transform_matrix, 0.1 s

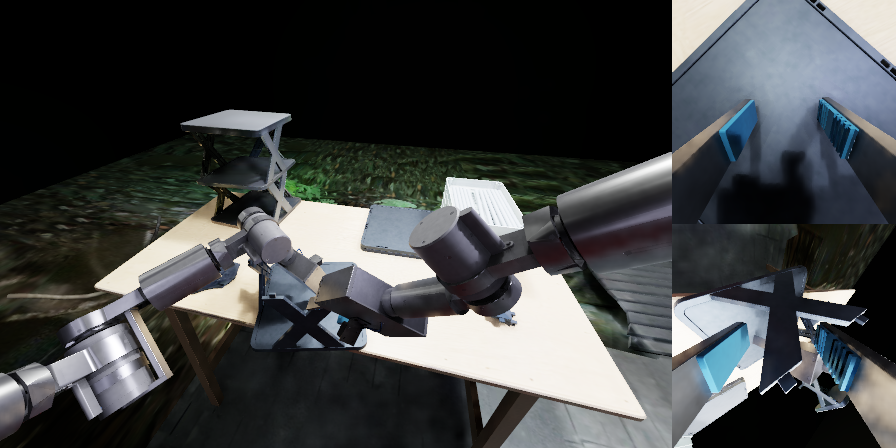R 388 20 144, 48 55 -69, -4 80 60, 58. L 559 55 27, 35 -32 -88, -68 -74 0, 58. Base. Camera 53 1 545, 84 1 -54, 1 -100 0
right matrix: -0.876 -0.041 0.481 0.388 0.263 0.796 0.545 0.020 -0.405 0.604 -0.686 0.144; gripper: 0.058
left matrix: 0.651 -0.676 0.345 0.559 -0.595 -0.737 -0.320 0.055 0.471 0.002 -0.882 0.027; gripper: 0.058
base: 0.000 0.000 0.000

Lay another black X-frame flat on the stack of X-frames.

right matrix: -0.876 -0.040 0.481 0.389 0.263 0.796 0.545 0.021 -0.405 0.604 -0.687 0.142; gripper: 0.059
left matrix: 0.666 -0.667 0.334 0.558 -0.594 -0.745 -0.304 0.056 0.451 0.004 -0.892 0.025
